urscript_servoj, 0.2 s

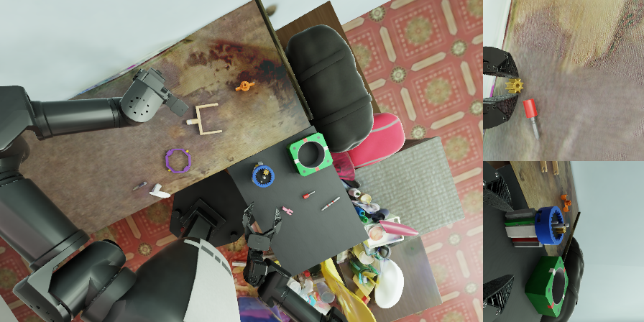R joints 124 -123 -50 -130 -31 -24 -68, 295 -56 78, 85 46 -25, 48 -88 0, 85. L joints -119 77 -154 -110 -15 45 -62, 357 587 16, 0 49 -87, -100 0 0, 21. Camera 416 173 819, -8 -7 -99, 66 -75 0
servoj([2.1647, -2.1522, -0.8679, -2.2766, -0.5382, -0.4191, -1.1852]) # right
rq_move(21) # right
servoj([-2.0808, 1.3369, -2.6939, -1.9120, -0.2676, 0.7867, -1.0843]) # left
rq_move(197) # left

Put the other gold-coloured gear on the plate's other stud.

servoj([-2.1322, 1.3679, -2.7093, -1.9302, -0.3156, 0.7697, -1.1384]) # left
rq_move(255) # left
